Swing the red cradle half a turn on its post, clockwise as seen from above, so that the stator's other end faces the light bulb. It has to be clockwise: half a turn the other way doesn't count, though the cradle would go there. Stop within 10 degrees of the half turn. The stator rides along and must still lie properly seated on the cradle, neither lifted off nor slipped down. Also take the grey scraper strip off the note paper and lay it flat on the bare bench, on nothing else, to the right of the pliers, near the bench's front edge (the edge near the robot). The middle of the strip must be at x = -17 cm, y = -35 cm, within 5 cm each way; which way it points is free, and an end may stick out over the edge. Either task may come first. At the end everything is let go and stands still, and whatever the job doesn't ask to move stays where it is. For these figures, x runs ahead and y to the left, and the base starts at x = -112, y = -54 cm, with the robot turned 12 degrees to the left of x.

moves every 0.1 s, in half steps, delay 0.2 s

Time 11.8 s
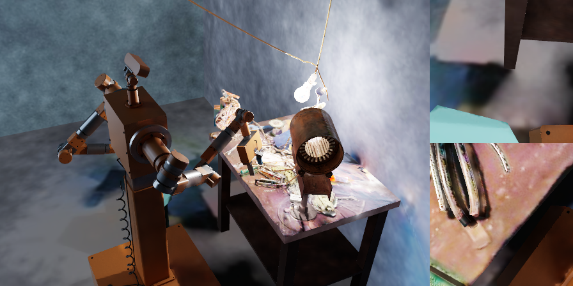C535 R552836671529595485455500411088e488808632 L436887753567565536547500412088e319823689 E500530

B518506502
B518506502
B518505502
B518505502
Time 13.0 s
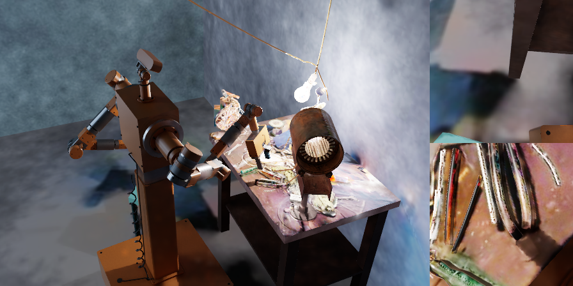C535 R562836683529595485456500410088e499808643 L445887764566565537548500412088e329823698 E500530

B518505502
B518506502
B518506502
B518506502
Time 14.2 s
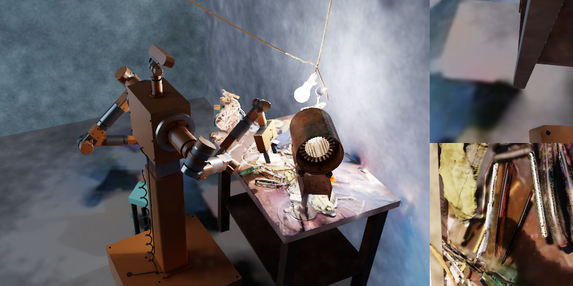C535 R573836695529595486457500410088e510808654 L455887774566565537549500413088e339823707 E500530

B513504501
B509503501
hold
hold
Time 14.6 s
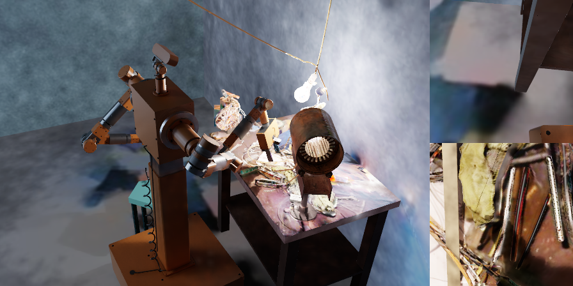C535 R576836698529595486457500410088e513808658 L457887778566565538549500413088e342823710 E500530

hold
hold
hold
R506516517500500500462
R512534535500500500462
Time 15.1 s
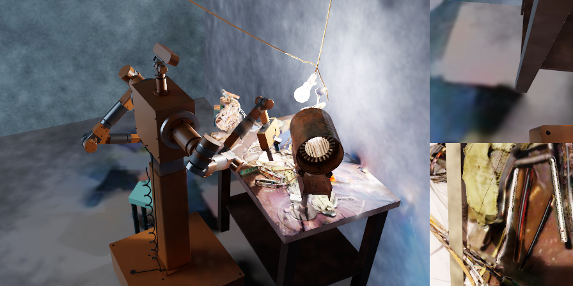C535 R576836699529595486457500410088e513807658 L458887778566565538550500413088e343823711 E500530

R518552549500500500460
R521566560500502500460e537480503
R514554540500500500471e534488497
R510536515500500500484
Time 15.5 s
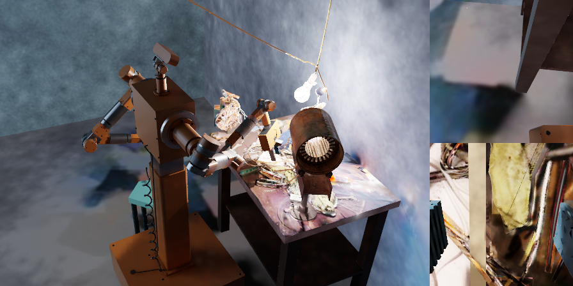C535 R579846708529595486457500410047e515805659 L458887778566565538550500413088e343823711 E500530

R501520505499500502494
R499504502
hold
hold
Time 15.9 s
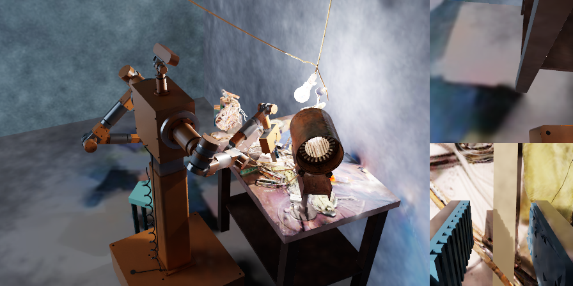C535 R580852712529595486457500410026e519804659 L458887778566565538550500413088e343823711 E500530

hold
R501512498500502500500
R502526497
R500534496499504497500
R500538496
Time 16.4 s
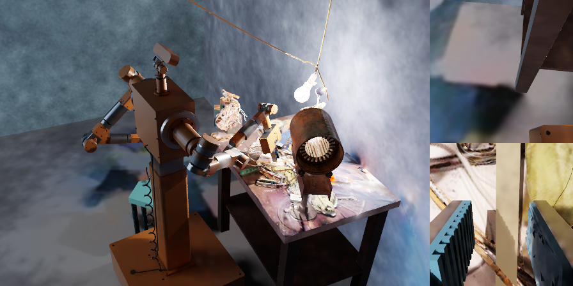C535 R581853712529595486457500410025e519804659 L458887778566565538550500413088e343823711 E500530

R499528497e510510490
R498516499e515506490
R501506498500500500483
R501500498500500500483
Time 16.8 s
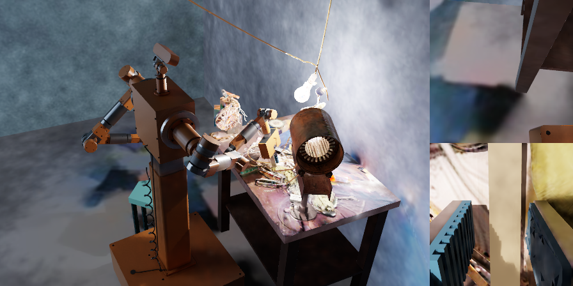C535 R580860712530594486455501411025e520807657 L458887778566565538550500413088e343823711 E500530

R501500498500500500492
R500500500500500500493
R500500500500500500493
R500500500500500500494
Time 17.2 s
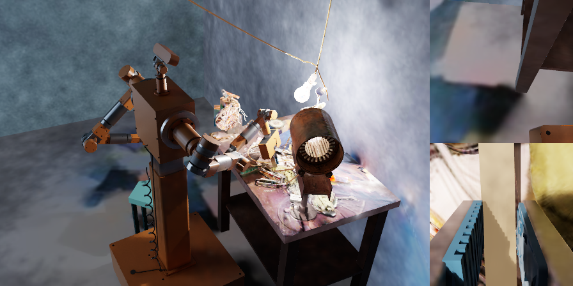C535 R581861711530594486455501411015e520807656 L458887778566565538550500413088e343823711 E500530

R505494499500498500490
R508490498498494499490
R528486491497476494490
R545482486497462489490
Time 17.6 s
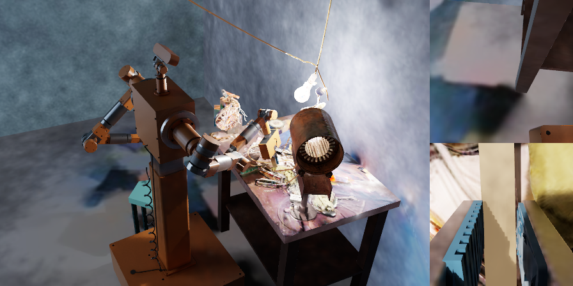C535 R581860711530594486456500410015e521808656 L458887778566565538550500413088e343823711 E500530

R541466477496466486490
R531456470495472488490
R511454472497488494490
R498450476499502497490e515502490
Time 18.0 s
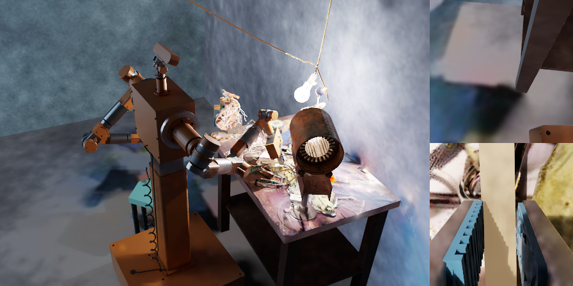C535 R589854708540591492479500402015e522813652 L458887778566565538550500413088e343823711 E500530

R497472489e515500495
R504494498
hold
hold
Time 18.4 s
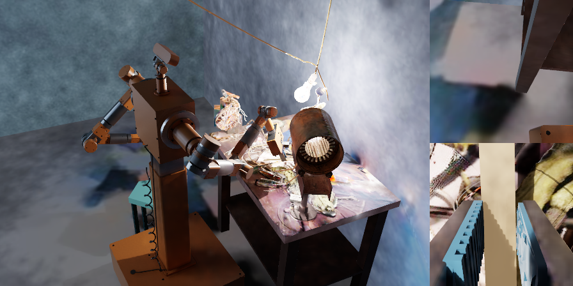C535 R590846704542590492482500402015e524814650 L458887778566565538550500413088e343823711 E500530

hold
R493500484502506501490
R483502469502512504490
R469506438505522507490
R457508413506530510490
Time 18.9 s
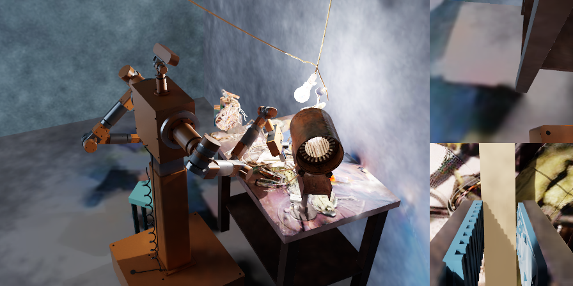C535 R588846702541591491479500402015e523816648 L458887778566565538550500413088e343823711 E500530

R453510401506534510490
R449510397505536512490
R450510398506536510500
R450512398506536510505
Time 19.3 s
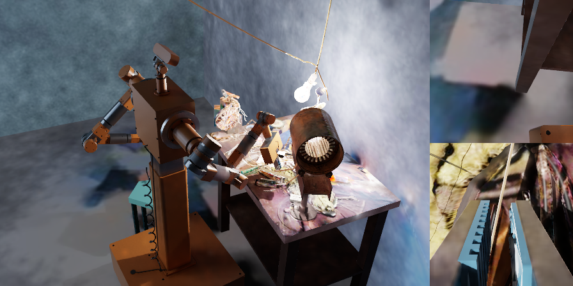C535 R579848683532594486457502410006e517823643 L458887778566565538550500413088e343823711 E500530

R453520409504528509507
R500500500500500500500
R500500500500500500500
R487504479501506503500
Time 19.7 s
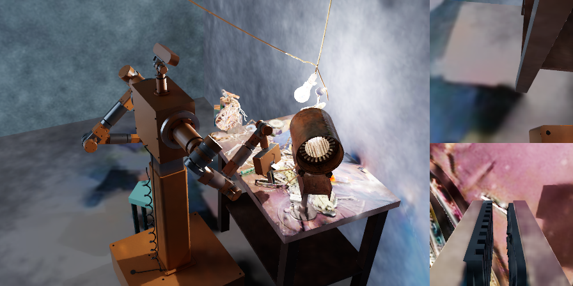C535 R571851665522596483439500421007e512830636 L458887778566565538550500413088e343823711 E500530

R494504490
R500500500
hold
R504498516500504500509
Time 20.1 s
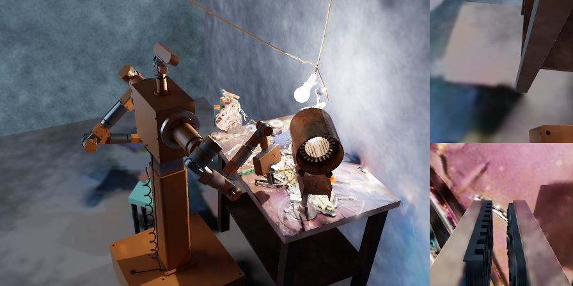C535 R570851664521596483438500422007e512830636 L458887778566565538550500413088e343823711 E500530

R512496532499510497509
R518492557498516496513
R522490575495520497510
R525490577498518496506
R528492571498516496500
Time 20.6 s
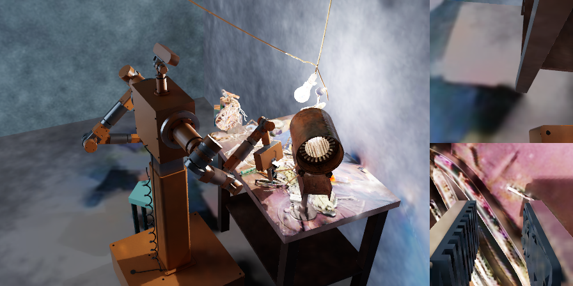C535 R573850672521595479430500428023e514825642 L458887778566565538550500413088e343823711 E500530

R519498548498510499500
R517502526e527484506
R510502510e521496496
hold
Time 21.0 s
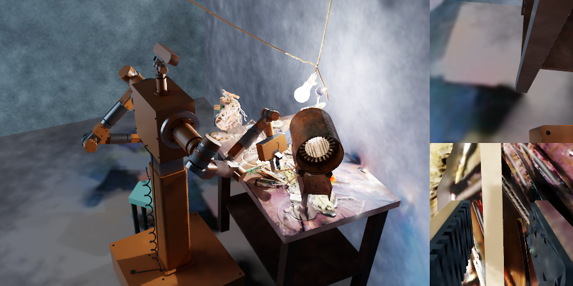C535 R578849685521595476424501435027e518815651 L458887778566565538550500413088e343823711 E500530

hold
hold
R498512503502500501496
R495524504504498505500
R492538507507498508500
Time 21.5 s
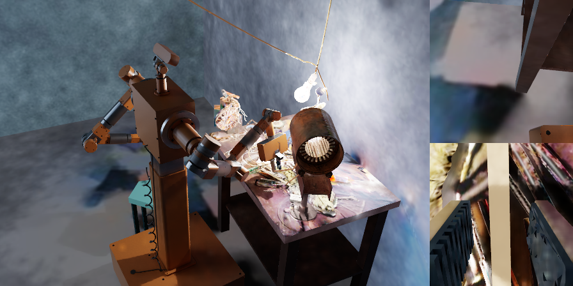C535 R579850686521595476424501435026e520815650 L458887778566565538550500413088e343823711 E500530

R492548509510498510500
R494540506508498507500
R497530501
R497520501e508510486
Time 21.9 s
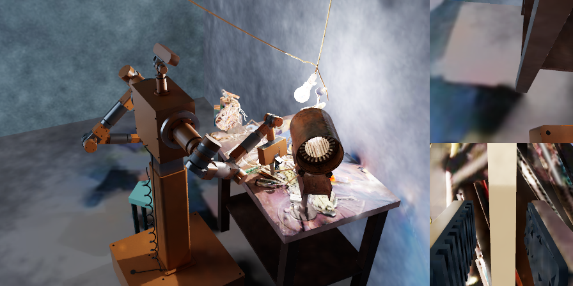C535 R577858688516597482425500434024e519817648 L458887778566565538550500413088e343823711 E500530

R497512501e511508488
R502506497500500500485
R501502498500500500485
R500500500500500500493
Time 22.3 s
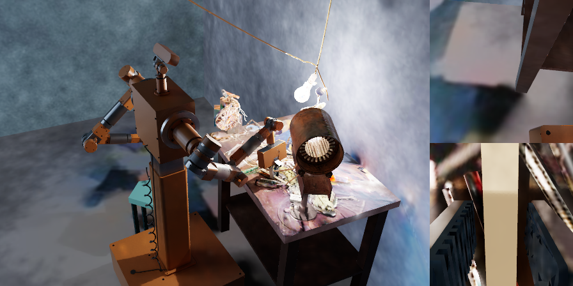C535 R577862688515597483425500434020e519819646 L458887778566565538550500413088e343823711 E500530

R500500500500500500494
R500500500500500500494
hold
hold
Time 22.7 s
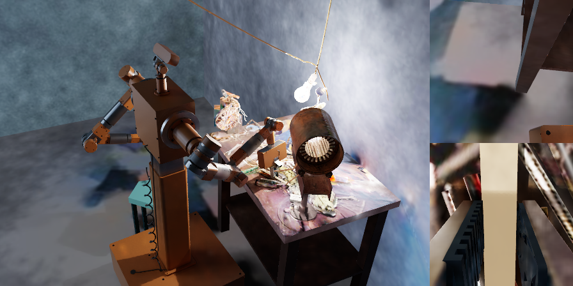C535 R577862688515597483425500434015e519819646 L458887778566565538550500413088e343823711 E500530

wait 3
R500488500
R500478500
R499464497
R499452495
R498460492
R495472488
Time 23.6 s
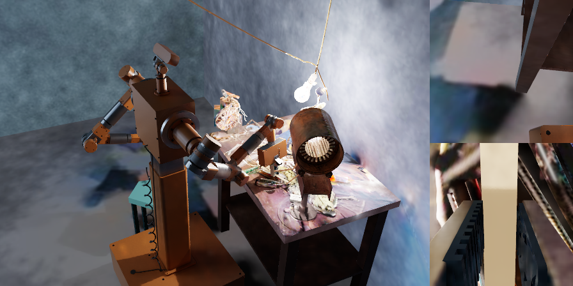C535 R577856687515597483425500434015e520818647 L458887778566565538550500413088e343823711 E500530

R498486492
Re510500494
Re509500496
hold
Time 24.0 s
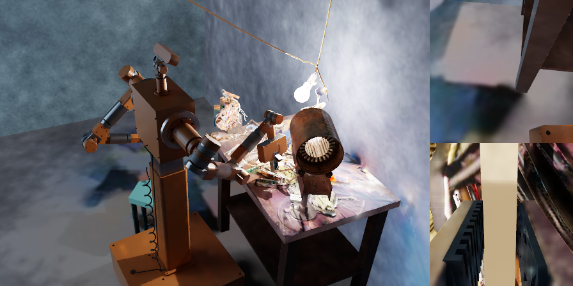C535 R576851686515597483425500434015e521818647 L458887778566565538550500413088e343823711 E500530

hold
hold
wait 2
R495500488501498503490
R489500475501496503490
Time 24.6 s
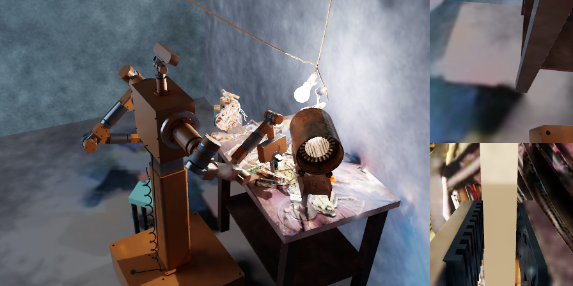C535 R576851686515597483425500434015e522818646 L458887778566565538550500413088e343823711 E500530

R480500451503492502490
R470502432504488505490
R467504421504488505490
R466506418506488506490
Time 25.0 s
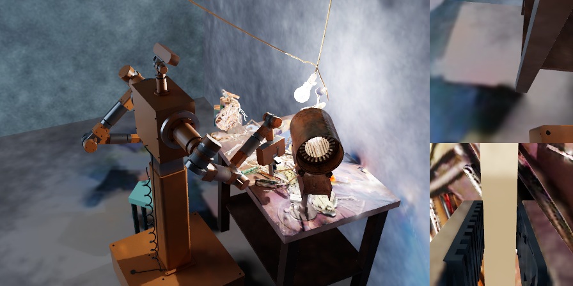C535 R572851678514598485428500430015e520823642 L458887778566565538550500413088e343823711 E500530

R472516424505492503490
R473526431501494503490
R478534446
R482542455
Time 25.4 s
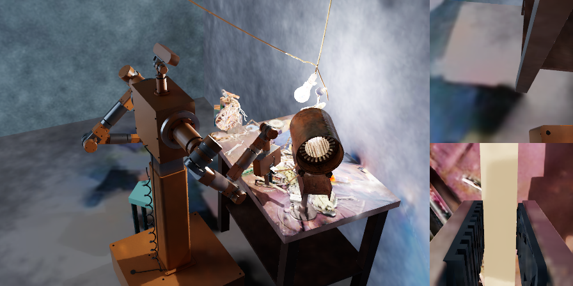C535 R566853662512599490434500425015e517832630 L458887778566565538550500413088e343823711 E500530

R486538469
R490532481
R495520493
R499512497
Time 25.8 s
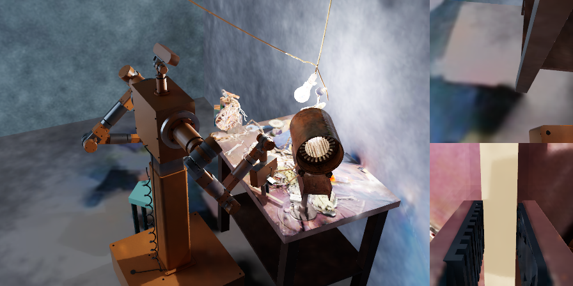C535 R562861654511599490435499424015e511838622 L458887778566565538550500413088e343823711 E500530

R500504500500500500514
R498500499500500500512
R500500500500500500506
hold
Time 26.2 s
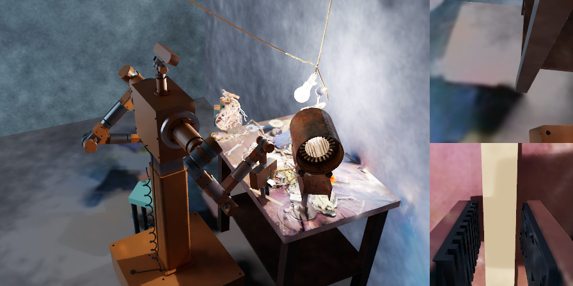C535 R562863653511599490435500424023e510839621 L458887778566565538550500413088e343823711 E500530

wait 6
R498492499
R499482497503502499500
R492472482501488498511
R486466464499474497511
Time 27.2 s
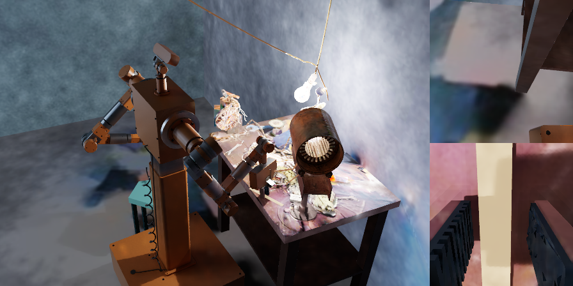C535 R562862653511599490435500424027e510839620 L458887778566565538550500413088e343823711 E500530

R479474440499458497515
R472484420499446497511
R475492407499442497506
R480494406498440496500
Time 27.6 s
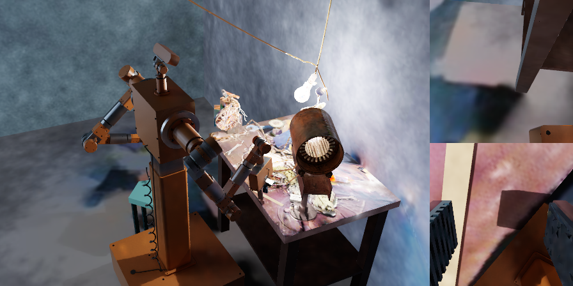C535 R558856643514599494456501410046e513842611 L458887778566565538550500413088e343823711 E500530

R501502399498440499500
R515504398499440502500
R527506393498440503500
R531508398497440505500
